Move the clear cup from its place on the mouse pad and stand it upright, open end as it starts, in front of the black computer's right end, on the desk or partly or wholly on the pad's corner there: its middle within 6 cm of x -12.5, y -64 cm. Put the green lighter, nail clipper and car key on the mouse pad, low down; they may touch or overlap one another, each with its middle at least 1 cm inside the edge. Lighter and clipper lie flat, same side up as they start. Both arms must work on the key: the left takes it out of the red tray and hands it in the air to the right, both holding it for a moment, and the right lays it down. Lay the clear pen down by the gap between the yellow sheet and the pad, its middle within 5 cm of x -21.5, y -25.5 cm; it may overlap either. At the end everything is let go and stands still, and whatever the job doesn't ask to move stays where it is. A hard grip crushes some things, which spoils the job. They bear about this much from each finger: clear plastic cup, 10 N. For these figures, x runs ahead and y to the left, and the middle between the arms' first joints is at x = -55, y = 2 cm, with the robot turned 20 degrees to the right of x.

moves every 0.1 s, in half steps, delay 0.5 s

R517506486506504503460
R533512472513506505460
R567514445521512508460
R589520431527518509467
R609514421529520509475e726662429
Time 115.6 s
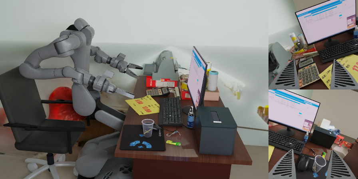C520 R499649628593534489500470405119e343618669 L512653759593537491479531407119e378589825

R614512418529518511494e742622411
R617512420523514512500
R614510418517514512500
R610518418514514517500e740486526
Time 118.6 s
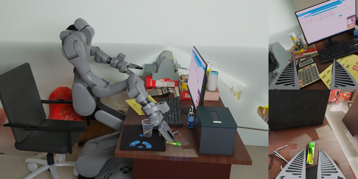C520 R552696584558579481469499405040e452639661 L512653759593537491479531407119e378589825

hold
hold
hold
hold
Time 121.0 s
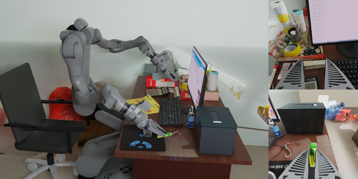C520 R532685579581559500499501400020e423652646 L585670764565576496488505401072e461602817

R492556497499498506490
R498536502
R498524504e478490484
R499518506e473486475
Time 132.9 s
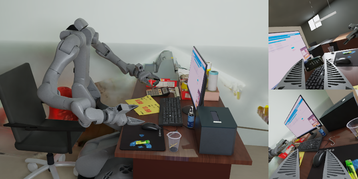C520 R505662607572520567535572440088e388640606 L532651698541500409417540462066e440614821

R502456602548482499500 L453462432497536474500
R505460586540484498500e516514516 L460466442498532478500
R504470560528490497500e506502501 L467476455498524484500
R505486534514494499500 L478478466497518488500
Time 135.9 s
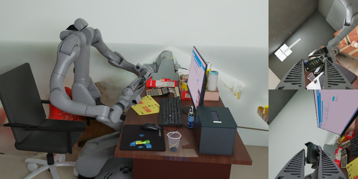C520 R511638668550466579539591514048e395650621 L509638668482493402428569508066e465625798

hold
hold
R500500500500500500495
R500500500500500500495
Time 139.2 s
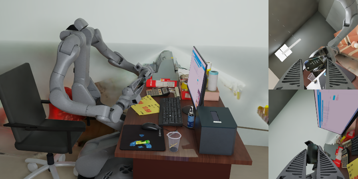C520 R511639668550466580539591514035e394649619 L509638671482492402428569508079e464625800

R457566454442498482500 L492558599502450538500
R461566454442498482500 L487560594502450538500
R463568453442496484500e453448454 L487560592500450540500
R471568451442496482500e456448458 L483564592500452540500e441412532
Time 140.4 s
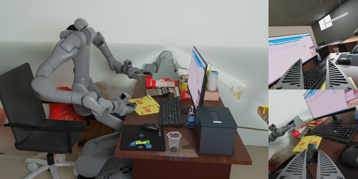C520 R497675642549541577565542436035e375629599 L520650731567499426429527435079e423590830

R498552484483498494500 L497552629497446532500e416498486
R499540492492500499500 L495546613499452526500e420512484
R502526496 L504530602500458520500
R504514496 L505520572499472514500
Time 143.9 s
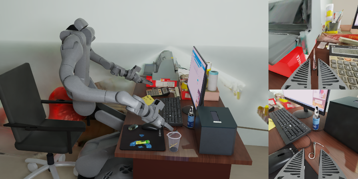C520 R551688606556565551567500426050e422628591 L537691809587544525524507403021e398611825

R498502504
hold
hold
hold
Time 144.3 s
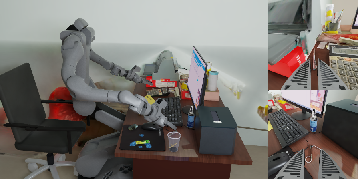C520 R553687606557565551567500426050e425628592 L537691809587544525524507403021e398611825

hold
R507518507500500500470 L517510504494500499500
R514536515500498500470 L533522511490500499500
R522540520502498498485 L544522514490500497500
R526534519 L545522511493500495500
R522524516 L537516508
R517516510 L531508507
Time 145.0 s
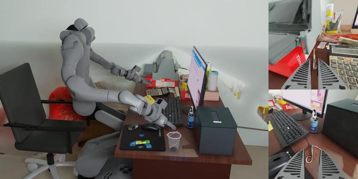C520 R553688607556565551567500426043e425628592 L537691809586544525524507403021e398611825

R513508505 L524502504
R508504503 L518502500
R506500501 L512500499
R504498500 L510500499
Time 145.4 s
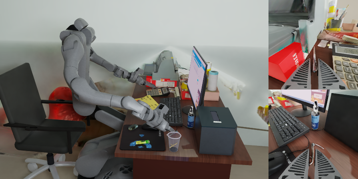C520 R555697610555565552568501427018e429631596 L543698811586545522524501403021e402615823

R504498500 L508500499
R504498500 L506500497
hold
hold
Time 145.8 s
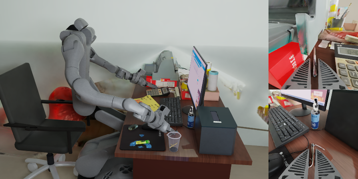C520 R557699611556565552568501427018e431632598 L547700812587544522525501403021e405618822

hold
hold
R500500500500500500495 L500500498498502500495
R500500500500500500495 L500500498498502500495
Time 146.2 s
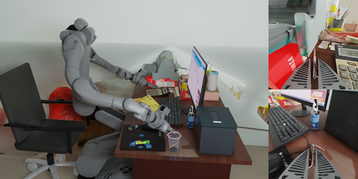C520 R557699611556564552568500427018e431632598 L548700812587544523525501403021e406619822

R500500500500500500492 L498500502500500500492
R500500500500500500494 L500500502500500500493
R500500500500500500495 L500500502500500500494
R500500500500500500495 L500498502500500500495
R500500500500500500495 L500498500500500500495
L500500500500500500495
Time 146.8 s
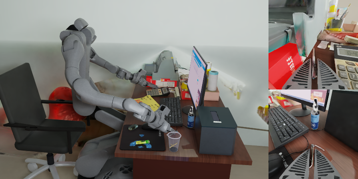C520 R557699611556564552568500427012e431632598 L548700812587544521524500403014e405619822

L500500500500500500506
R500500500500500500506
hold
hold
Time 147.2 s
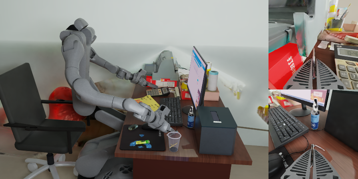C520 R557699611556564552568500427005e431632598 L548700812587544521524500403009e405619822

hold
hold
R494476499 L485488493500500498500
R490454497 L472476485500500496500
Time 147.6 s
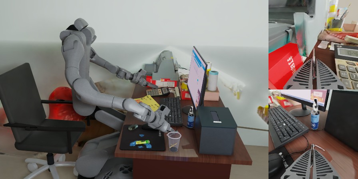C520 R557699611556564552568500427004e431632598 L548700812587544521524500403009e405618822

R442452486500500502500 L445464475499498494500
R395468480500498502500 L427456469497498494500
R371502477 L416456448498506496500
R367522481499496506500 L417456430500512498500
R403538492501496506500 L433466410500520502500
R436552498 L447472395502526502500
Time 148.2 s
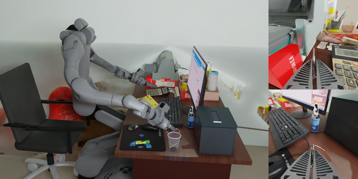C520 R556693611556564552568500427004e427631595 L545696810588542521524500403009e402616823

R472538499 L466484379502534504500
R490526499 L477496372500536504500
R496516500 L483500367502538504500
R500510500 L484502363502538504500
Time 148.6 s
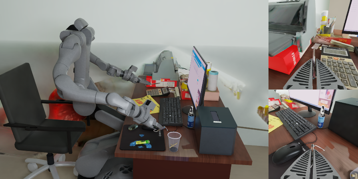C520 R533692606555565553569500428004e408626589 L529686796590540515517498401009e392608824

L484502363502536504500
L486502363502536502500
L486500361500538500500e544522500
L486498361500536498500e546530495
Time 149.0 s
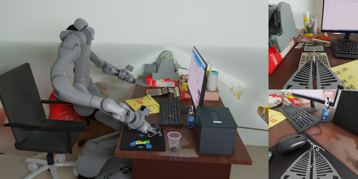C520 R529698606554565553570501428004e404627589 L524684772591542493493500400009e394603827

L486500361500534498500
L490496360500536498500
L494494364502536496500
L494494362501536494500
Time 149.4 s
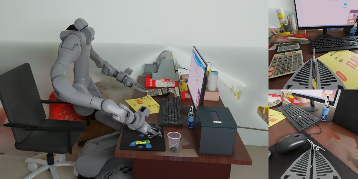C520 R530698606554565553569501428004e404628589 L519686744585545471467500405009e402605828

L496494362499534494500
L498494363500534496500
L498496363500534496500
L498494363497534494500
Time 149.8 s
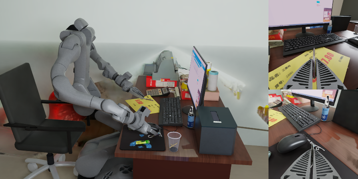C520 R530698606554565553569501428004e404628589 L514689719576546453448499415009e411611826

L499498373498532496500
L500502381500528496500
L506514419500518496500e539542448
L509526451498512496500
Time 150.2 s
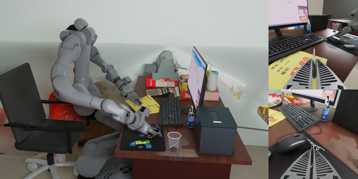C520 R530698606554565553569501428004e404628589 L508691687559546434426499433009e422625818

L504530478
L503520492
L502512496
L500508496
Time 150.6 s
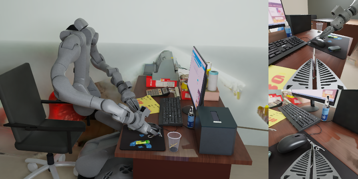C520 R530698606554565553569501428004e404628589 L506693665546544423414500449009e431635808

L500502496
L502500496
L500498496
L500496496
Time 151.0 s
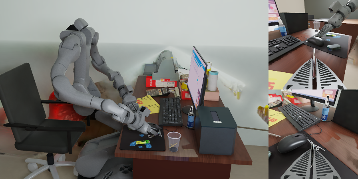C520 R530698606554565553569501428004e404628589 L507699663544544422413500451009e433638805

L500496496
L500496496
L500498496
hold
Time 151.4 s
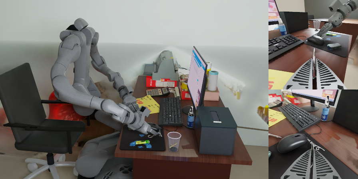C520 R530698606554565553569501428004e404628589 L507700663544544422413500451009e433638804

hold
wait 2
R500500500500500500520 L500500500502500502518
R500500500500500498520 L500500500502500502518
R500500500500500500513 L500498500500500500512
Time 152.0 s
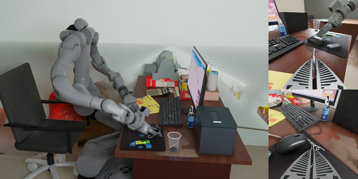C520 R530698606554565553569501428004e404628589 L507699662544543421413500451009e433638804

hold
hold
L500504502
hold
R491472493 L493476513
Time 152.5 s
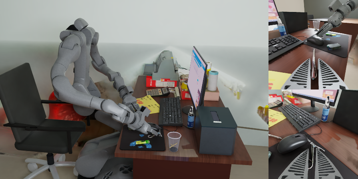C520 R530698606555565554570501428021e404628590 L507699662544544422413501451024e434638804

R484446485 L486450523
R474420483 L480424536
R466412479 L472414543
R468436485 L475434535
R471464495 L478460524
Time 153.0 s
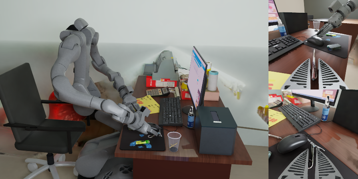C520 R529696605555565553569500428022e403626588 L507697662544544421413500451024e433636806

R484484502 L489482513
R492496505 L494494505
R498498504
R498496504
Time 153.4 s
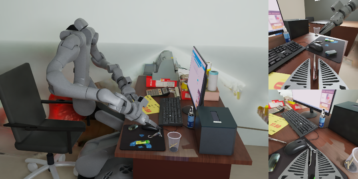C520 R526679600555565553569500428022e399620585 L503681669544543421413500451024e431630813

R500496504
hold
hold
hold
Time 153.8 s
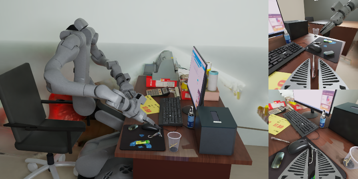C520 R524678600554565553569500428022e398618584 L501679671544544421412500452024e430627816

hold
hold
hold
hold
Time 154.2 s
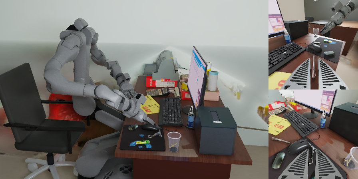C520 R524677600554565553570501428022e398618584 L502679671544544422413501451024e430627816

hold
hold
hold
hold
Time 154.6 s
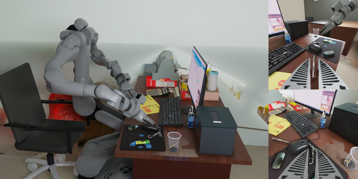C520 R524677600554565553570501428022e398618584 L502679671544544422413501451024e430627816

hold
hold
hold
hold
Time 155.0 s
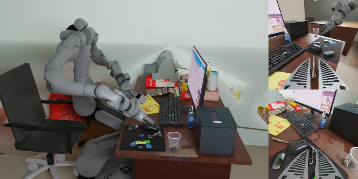C520 R524677600554565553570501428022e398618584 L502679671544544422413501451024e430627816

done
